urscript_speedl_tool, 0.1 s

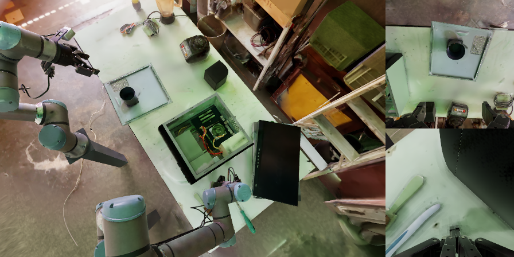R 127 1137 -8, -26 96 7, 22 -1 97, 2. L -426 717 496, 40 87 28, -59 1 81, 87. Camera 1158, 0 96 28, 100 0 0

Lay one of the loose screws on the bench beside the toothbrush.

speedl(in_tool([-0.001, -0.003, 0.006, 0.00, 0.00, 0.00]), a=5) # right
rq_move(161) # right
speedl(in_tool([0.000, 0.000, 0.000, 0.00, 0.00, 0.00]), a=5) # left
rq_move(1) # left
